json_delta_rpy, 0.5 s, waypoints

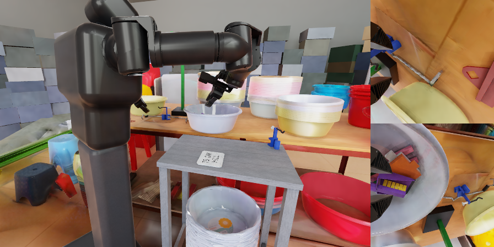R 572 -47 182, 27 72 -64, 68 34 66, 33. L 424 376 103, 73 35 -59, 12 78 62, 42. Camera -275 -706 360, 68 68 -28, 71 -71 0

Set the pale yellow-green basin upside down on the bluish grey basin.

{"right": {"position": {"x": 0.0, "y": 0.0, "z": 0.2}}, "left": {"position": {"x": -18.5, "y": 146.8, "z": -0.7}, "rotation": {"roll": 30.6, "pitch": -7.7, "yaw": -2.1}, "grip": 0.46}}
